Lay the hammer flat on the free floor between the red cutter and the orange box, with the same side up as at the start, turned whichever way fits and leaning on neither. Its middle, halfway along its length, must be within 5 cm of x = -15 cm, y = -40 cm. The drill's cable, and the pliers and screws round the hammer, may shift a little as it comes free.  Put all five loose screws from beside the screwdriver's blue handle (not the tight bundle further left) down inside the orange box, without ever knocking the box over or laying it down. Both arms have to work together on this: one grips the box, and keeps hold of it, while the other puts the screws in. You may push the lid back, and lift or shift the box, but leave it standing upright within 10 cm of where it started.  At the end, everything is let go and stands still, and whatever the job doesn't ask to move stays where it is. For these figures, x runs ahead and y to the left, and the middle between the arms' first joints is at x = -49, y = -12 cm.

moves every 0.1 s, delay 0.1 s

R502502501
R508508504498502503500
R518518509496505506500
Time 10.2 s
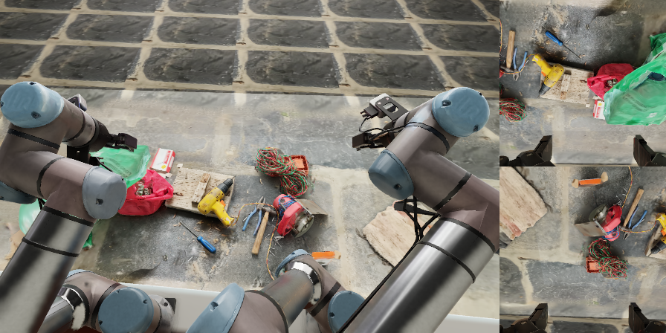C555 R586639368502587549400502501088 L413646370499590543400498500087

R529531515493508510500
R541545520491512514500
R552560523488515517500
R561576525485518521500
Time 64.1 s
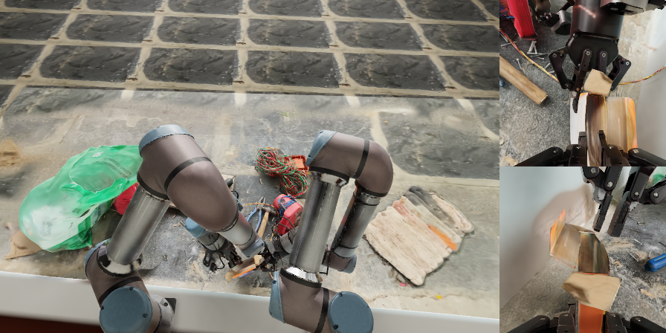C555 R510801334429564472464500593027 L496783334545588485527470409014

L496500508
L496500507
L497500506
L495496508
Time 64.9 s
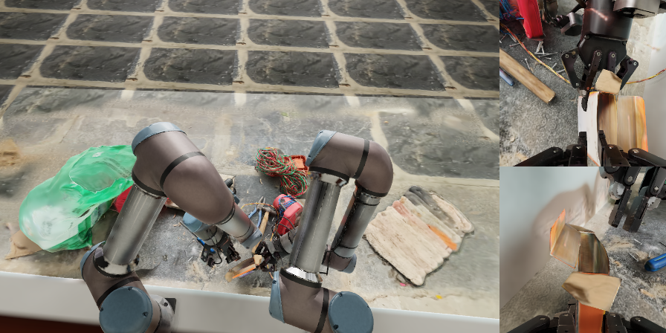C555 R510801334429564472464500593027 L493781338545588485527470409014

L499497503
L500498502
hold
hold
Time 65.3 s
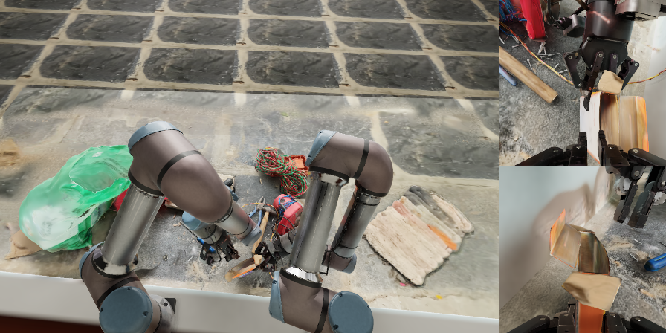C555 R510801334429564472464500593027 L493781339545588485527470409014

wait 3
L493509502500497503500
L475532508500490512500
L448560515500480524500
L419585520502470534500
L429573517502474530500
L414576516504471533500
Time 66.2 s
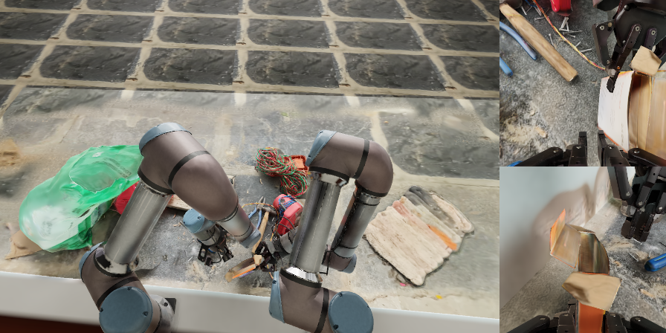C555 R510801334429564472464500593027 L480795342529595491548477415014

L412569513506472532500
L420558510506476528500
L440541507505482521500
L462525504503489513500
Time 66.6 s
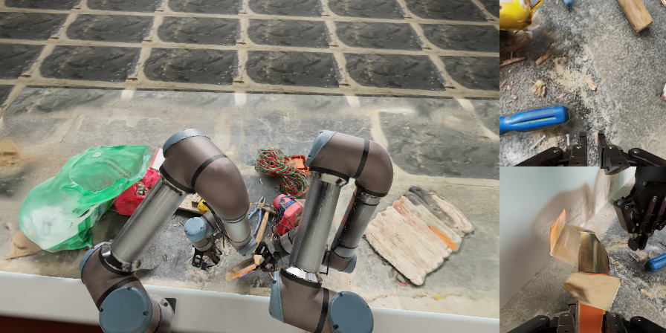C555 R510801334429564472464500593027 L461810345506600498568495427014

L479513502502494507500
L489507500501497503500
L494504499
L496502499
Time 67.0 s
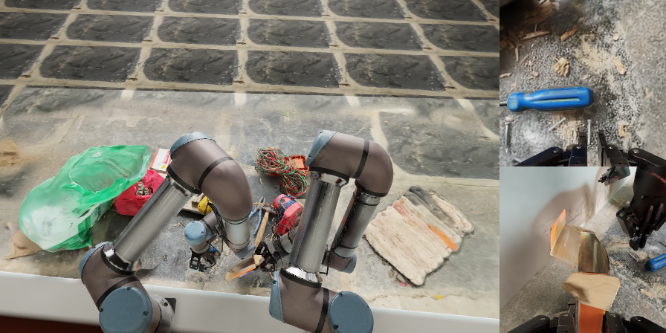C555 R510801334429564472464500593027 L457813346501600500572500431014

L497501499
L498501499
hold
hold
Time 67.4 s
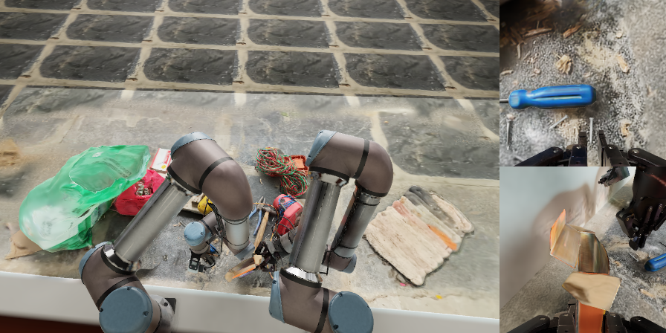C555 R510801334429564472464500593027 L456814345500600500572500431014

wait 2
L501505500
L501511500500501500500
L502516500
L502519501
L502519501
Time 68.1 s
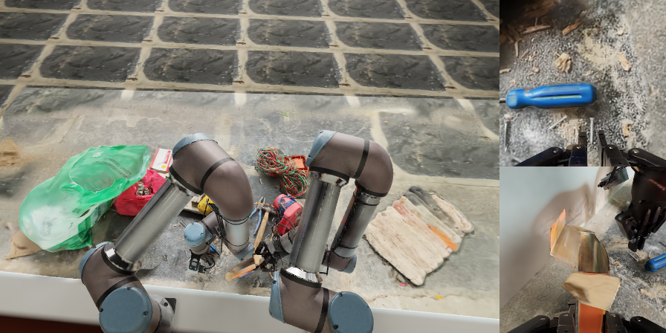C555 R510801334429564472464500593027 L456816345500600500572500431014

L501518501
L501514500
L501510500
L501507500
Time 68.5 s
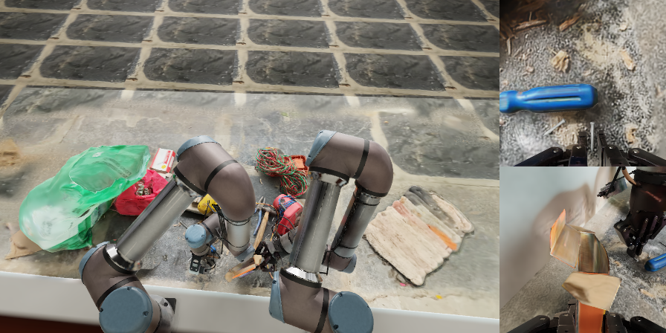C555 R510801334429564472464500593027 L456820345500600500572500431014

L501506500
L501504500
L501503500
L501502500500501500486
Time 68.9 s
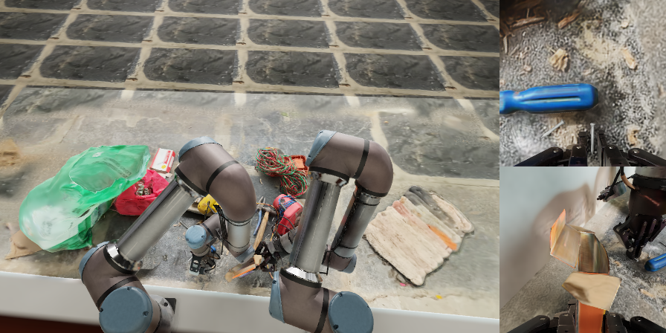C555 R510801334429564472464500593027 L456821345500600500572500430014

L501501501500501500486
L501500501500501500486
hold
L500500500500500500492
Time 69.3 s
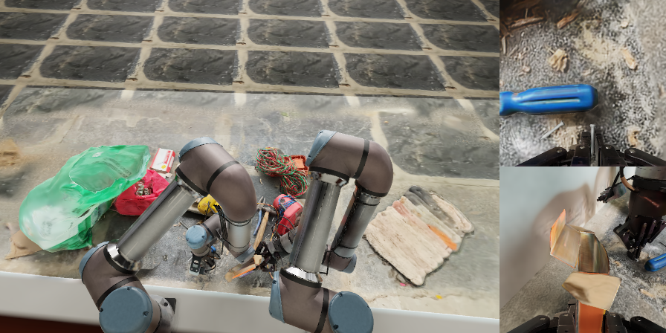C555 R510801334429564472464500593027 L456822345500600500571500430002

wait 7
L500494500
L501488500
L501483501
L502479501
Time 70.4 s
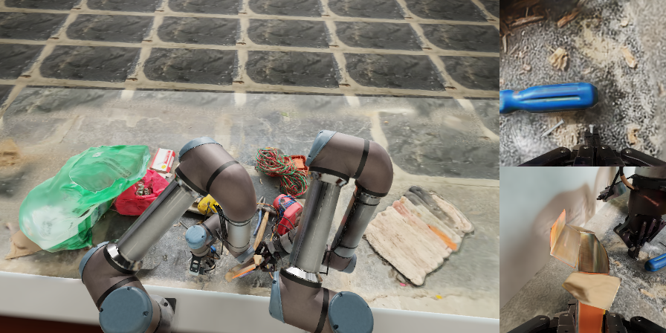C555 R510801334429564472464500593027 L456820345500600500572500430002

L501477501
L501477501
L501482501
L501488501
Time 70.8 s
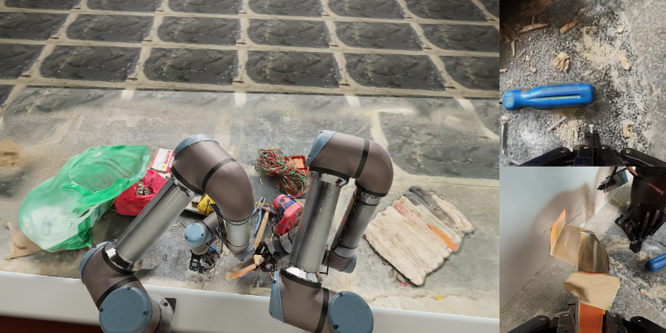C555 R510801334429564472464500593027 L456815345500600500572500430002

L501493501
L501496501
L501497501
L501498501
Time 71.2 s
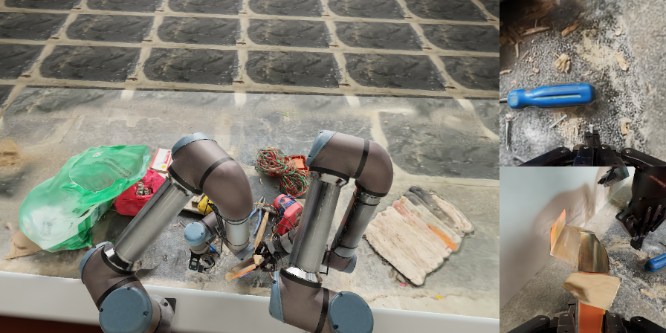C555 R510801334429564472464500593027 L456814345500600500572500430002

L501499501
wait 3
L510495499499502497498
L533480496497509489498
L563458492495518478498
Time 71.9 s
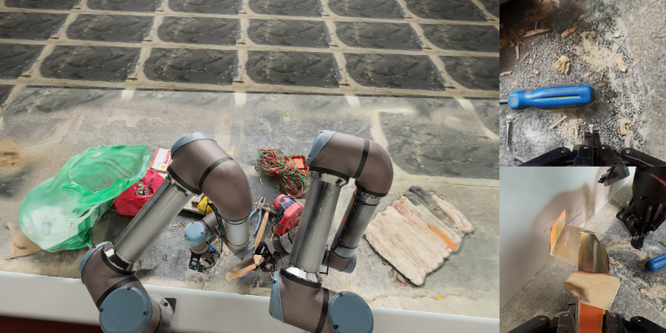C555 R510801334429564472464500593027 L457813345501600500571499429002

L589433486494528467498
L603412480495535459498
L582425482496529466498
L574422481498528467498
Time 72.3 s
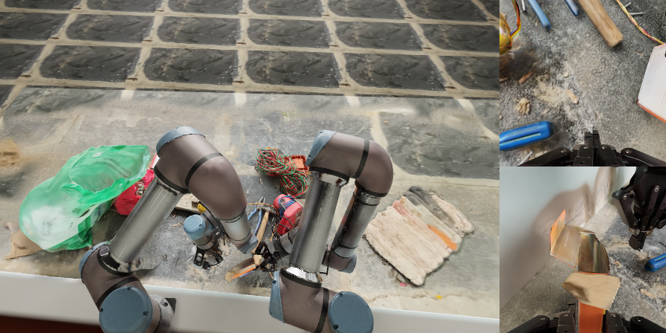C555 R510801334429564472464500593027 L479797342528596492550479416002

L555436483500522474498
L538453488500515481498
L523470492501510488498
L512484495500505494498
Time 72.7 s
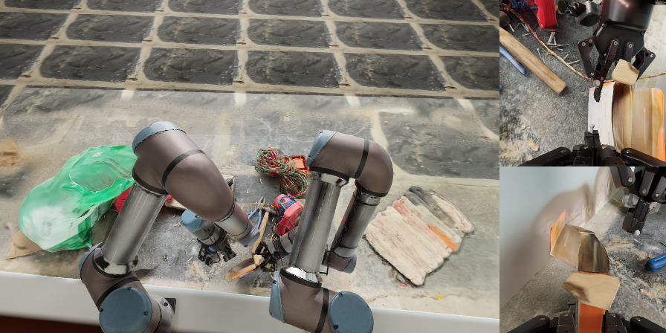C555 R510801334429564472464500593027 L491783339544588486530471409002

L506492497500503497498
L503497499
L501499499
hold
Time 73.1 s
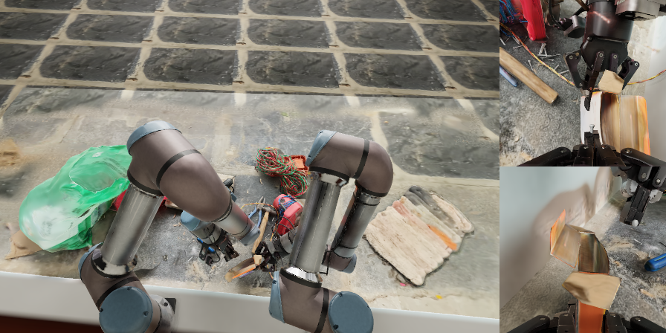C555 R510801334429564472464500593027 L492781339546587485527470408002

hold
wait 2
L502502495
L505504490
L505504489
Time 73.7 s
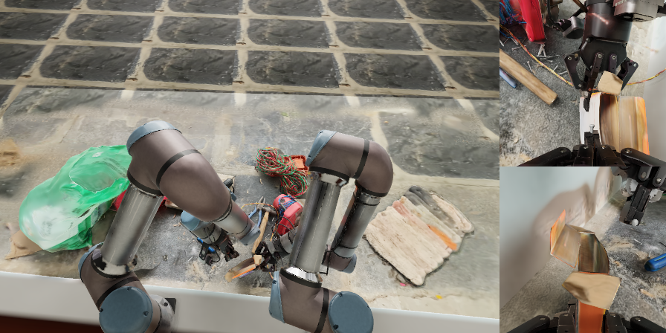C555 R510801334429564472464500593027 L493781338547587485526470408002

L507505485
L508506483
L507505485
L508505485
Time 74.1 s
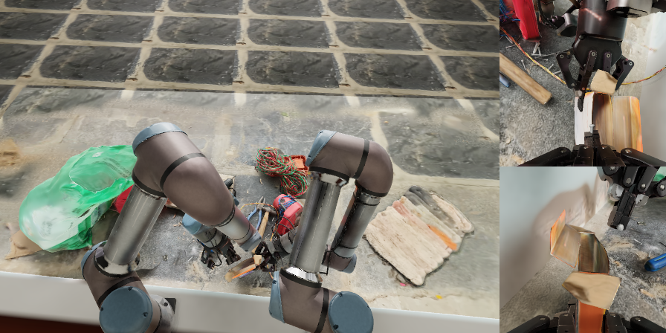C555 R510801334429564472464500593027 L495782335546587485527470408002

L508505485
L508504486
L506503489
L504502493
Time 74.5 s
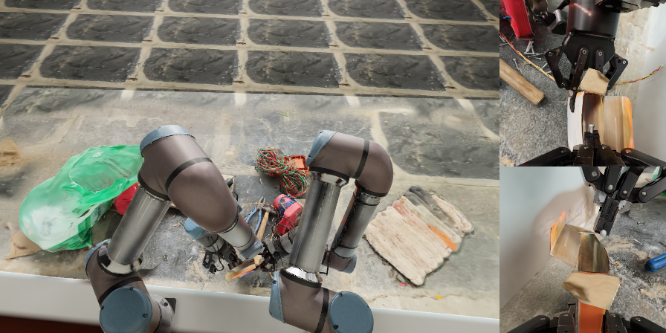C555 R510801334429564472464500593027 L497783331546587485527470408002

L502501496500500500514
L501500498500500500512
L500500499500500500512
L500500499501500500512
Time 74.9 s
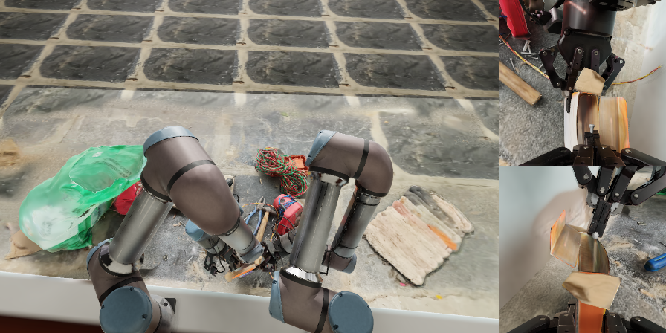C555 R510801334429564472464500593027 L497784330546587484527470408006

L500500499501499500507
hold
hold
hold
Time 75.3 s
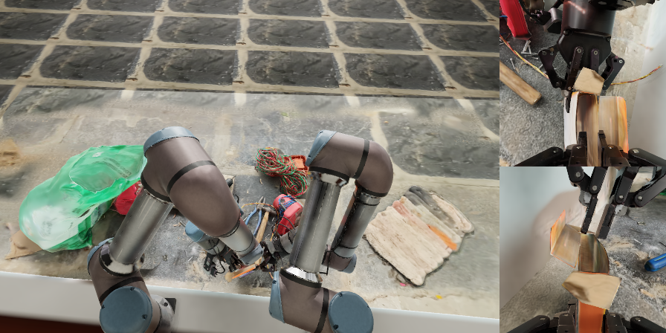C555 R510801334429564472464500593027 L497784330546587485527470408014

hold
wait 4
L498499504
L497499508
L495499510
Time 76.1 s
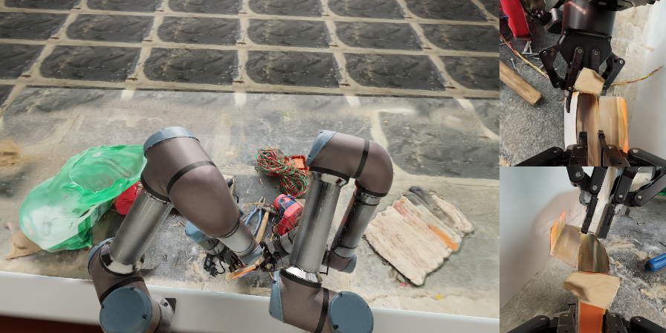C555 R510801334429564472464500593027 L497784331546587486527471408013

L495499511
L494500511
L494500510
L495500509
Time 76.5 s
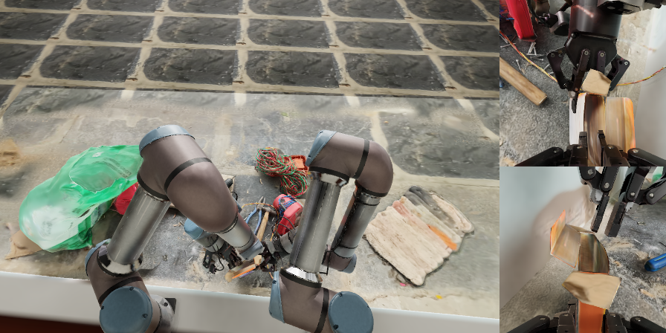C555 R510801334429564472464500593027 L496783333547587486527471408013

L495500508
L496500508
L496500507
L496500506
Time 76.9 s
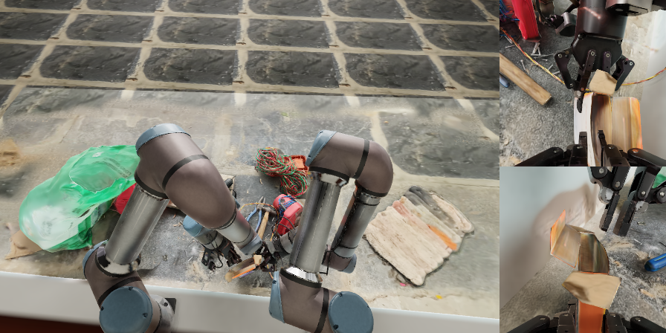C555 R510801334429564472464500593027 L495783335547587486527471408013

L494497508
L493493510
L493493509
L495494507
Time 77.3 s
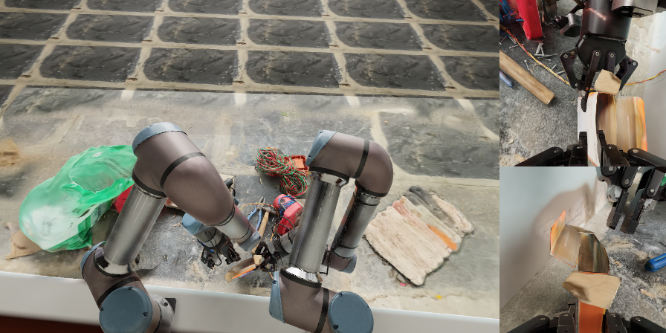C555 R510801334429564472464500593027 L493782337546587486527470408013

L497495505
L498497503
L499498502
hold
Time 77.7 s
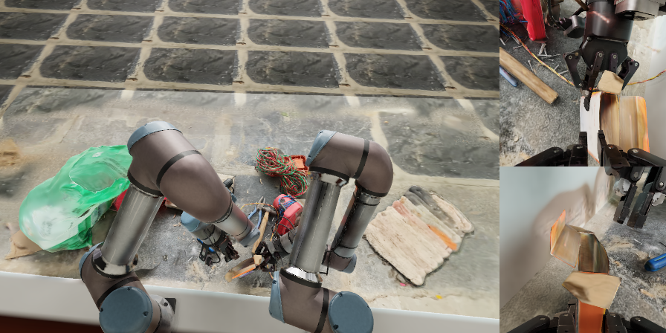C555 R510801334429564472464500593027 L492781338546587486527470408013

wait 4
L491509510500497503500
L464529534503490511500
L423557561505480522500
L427554556504481521500
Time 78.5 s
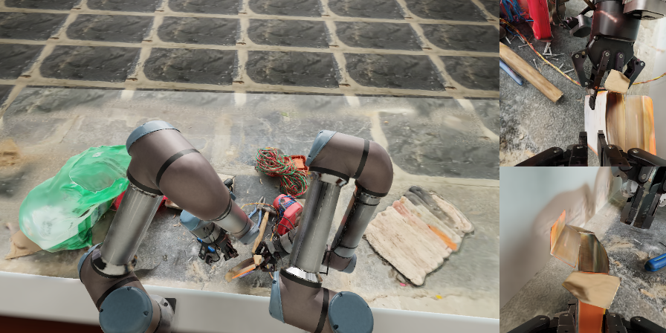C555 R510801334429564472464500593027 L488784343543590489533473410013

L390570566505475529500
L411554548503481523500
L382563547502477529500
L408548532501483522500
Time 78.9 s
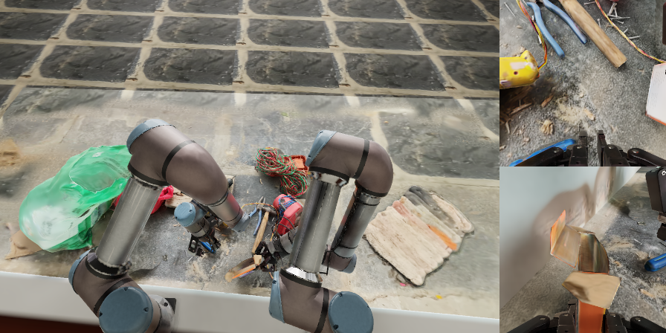C555 R510801334429564472464500593027 L465799358524597498554485417013

L393551527500481525500
L405543518499484522500
L428532511499488516500
L452521505499493511500
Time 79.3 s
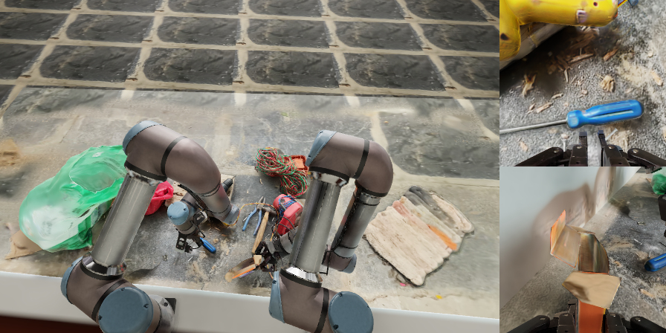C555 R510801334429564472464500593027 L441810364505600500567497426013

L473512502499496506500
L486507500500498503500
L493504499
L496502499
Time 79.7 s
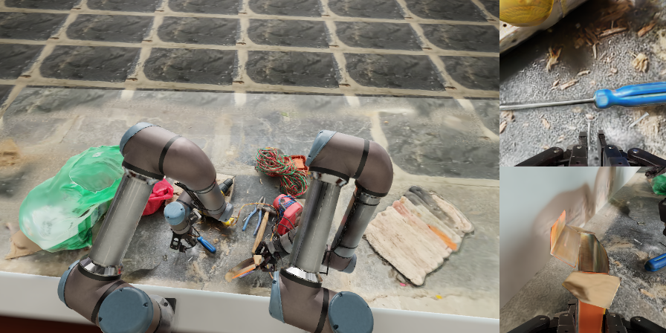C555 R510801334429564472464500593027 L435813365501600500570500428013

L498502499
L499501499
hold
hold
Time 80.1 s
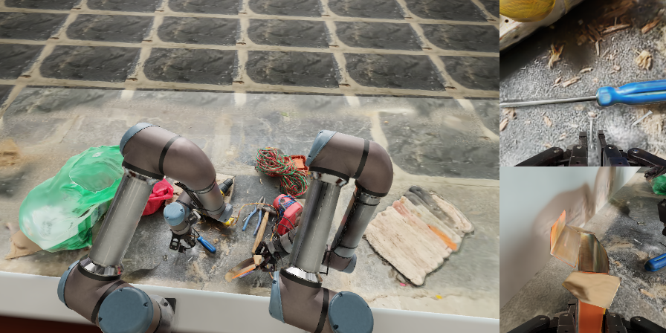C555 R510801334429564472464500593027 L434814364500600500570500429013

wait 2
L501505500
L500511500
L500515500
L500518500
L500519501
L500518501
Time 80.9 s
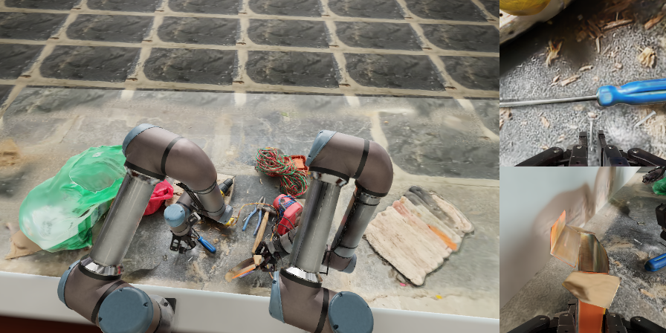C555 R510801334429564472464500593027 L434817364500600500570500429013

L500514501
L500510501
L500508500
L500506500
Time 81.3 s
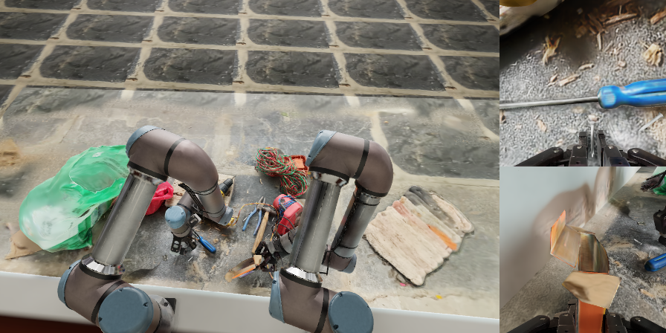C555 R510801334429564472464500593027 L434820364500600500570500429013

L500504500
L501503501
L501501501500500500486
L501501501500500500486
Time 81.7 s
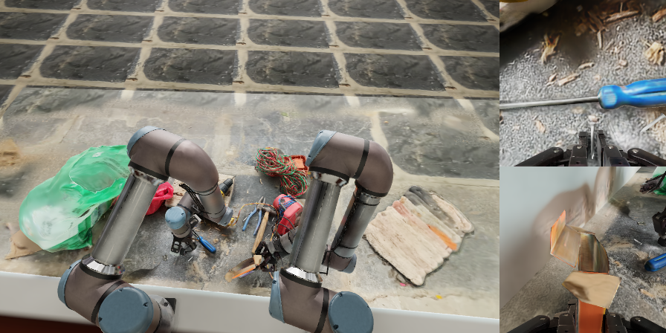C555 R510801334429564472464500593027 L434821364500600500570500429013

L501500501500500500486
hold
L500500500500500500492
hold
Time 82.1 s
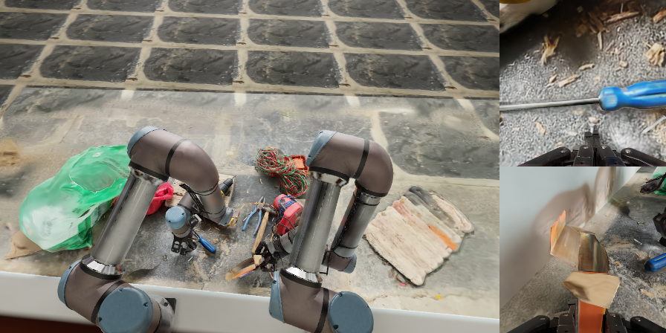C555 R510801334429564472464500593027 L434821364500600500570500429002

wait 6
L500494500
L500488500
L500483500
L501479501
L501477501
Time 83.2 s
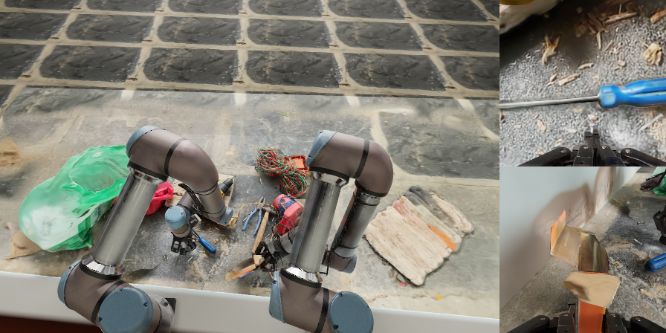C555 R510801334429564472464500593027 L434819364500600500570500429002

L501477501
L501482501
L501487501
L501492501
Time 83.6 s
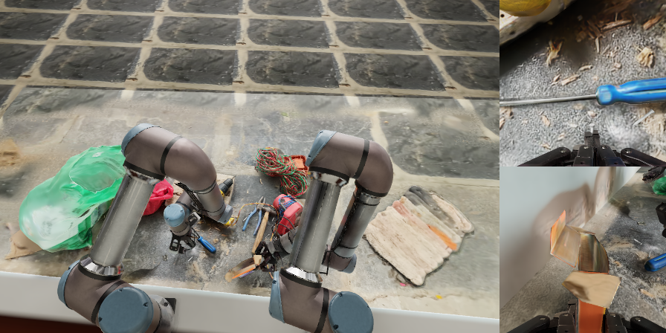C555 R510801334429564472464500593027 L434814364500600500570500429002

L501495501
L501497501
L500499501
hold
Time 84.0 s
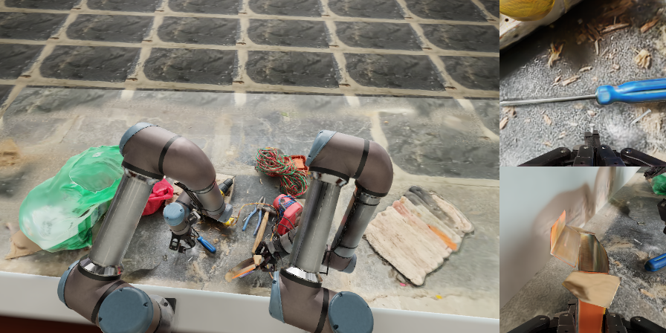C555 R510801334429564472464500593027 L434813364500600500570500429002

hold
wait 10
L515494499500503497498
L553478493500509488498
L602455478500518477498
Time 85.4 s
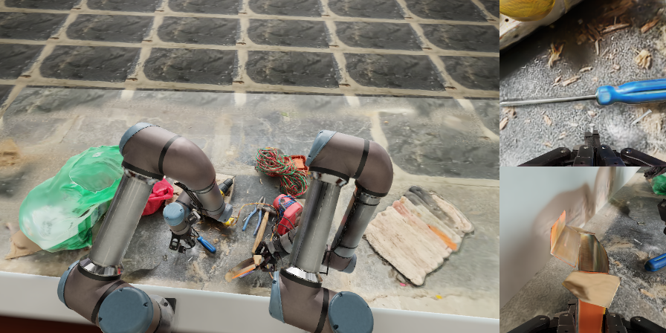C555 R510801334429564472464500593027 L436813364501600500569499428002

L595457480500516478498
L626437458499523470498
L596450464499518476498
L612434443497524471498
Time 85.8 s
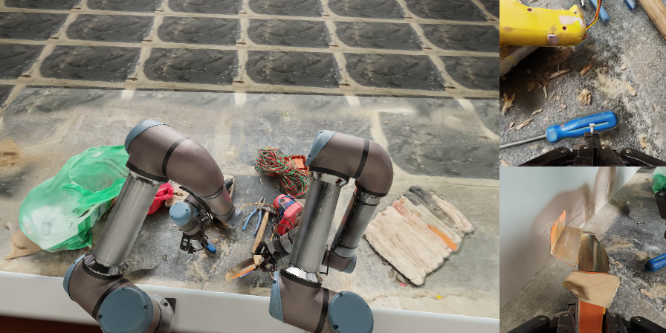C555 R510801334429564472464500593027 L462801358522598498555486418002

L583449453497519478498
L586440439496522476498
L571447442496519479498
L552459455496514484498
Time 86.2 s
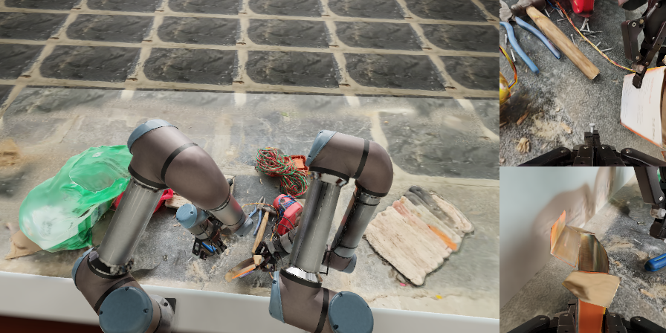C555 R510801334429564472464500593027 L484788346540591491537475410002

L533473469497509489498
L518484483498505494498
L509492492499503497498
L504495496
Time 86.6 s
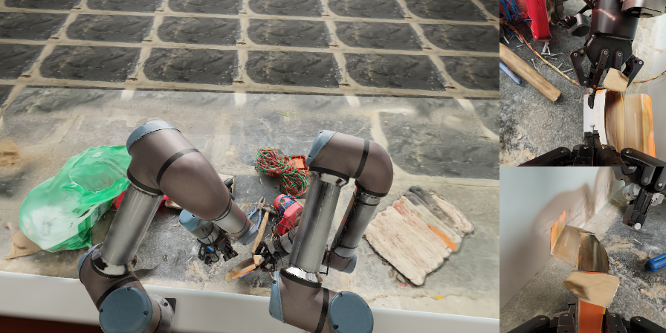C555 R510801334429564472464500593027 L492782339547587486527470409002

L502497498
L501498499
hold
hold
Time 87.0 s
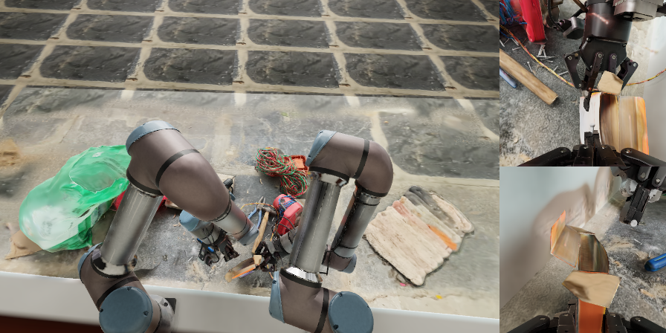C555 R510801334429564472464500593027 L492781338548587485526470408002

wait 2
L502503496
L505504491
L505504490
L507505486
L508506484
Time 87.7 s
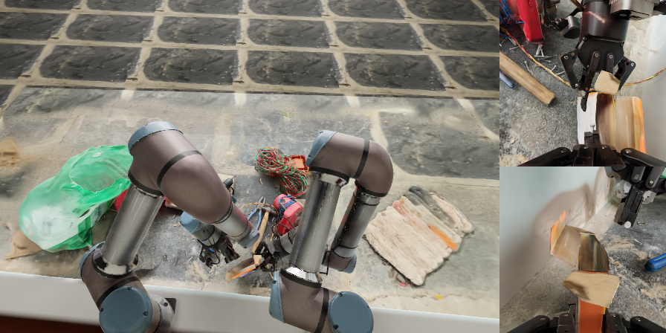C555 R510801334429564472464500593027 L493781336547587485526470408002

L508505486
L508505485
L508505485
L508505486
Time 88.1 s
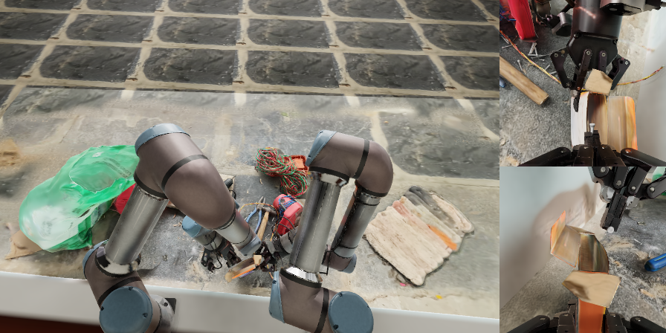C555 R510801334429564472464500593027 L495783333547587485526470408002

L506504490
L504503493
L502501497500500500514
L501501498500500500512
